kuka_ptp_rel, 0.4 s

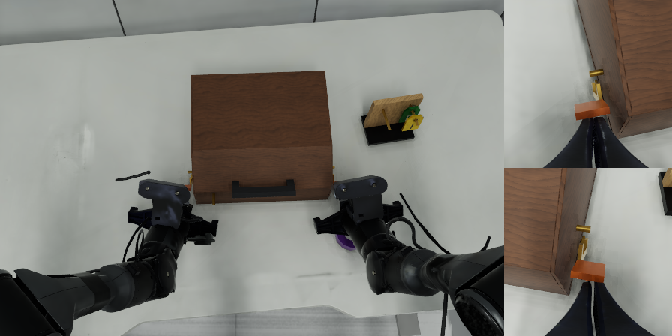R joints 31 101 -21 28 -34 -10, 315 -197 44, 72 11 -68, 15 -99 -1, 0. L joints -47 109 -38 -56 -33 26, 327 82 49, 73 -17 -66, -22 -97 0, 0. Camera 23 -17 946, 37 -2 -93, -7 -100 0

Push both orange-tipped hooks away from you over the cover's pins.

R: PTP_REL {A1 -2.04, A2 -0.43, A3 -3.20, A4 0.20, A5 3.55, A6 -2.24}
L: PTP_REL {A1 2.16, A2 -0.04, A3 -2.89, A4 -1.70, A5 2.41, A6 4.08}
